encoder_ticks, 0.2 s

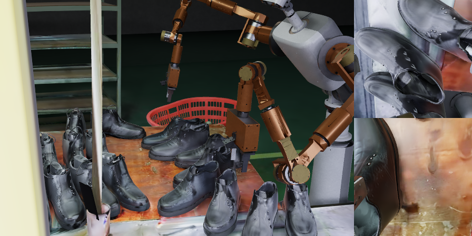R joints 69 37 -43 -107 90 60 79, 458 -400 206, 20 3 -98, -19 -98 -7, 84. L joints 0 64 -81 -110 -49 147 -49, 440 461 243, 5 0 -100, 0 -100 0, 84. Camera 955 1687 847, -24 -91 -33, -97 25 0
2830,2464,1564,831,3075,2725,2948,84,2043,2776,1122,797,1487,3720,1495,84

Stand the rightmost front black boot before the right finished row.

2721,2600,1678,843,3038,2784,3065,83,2043,2776,1122,797,1487,3720,1495,84
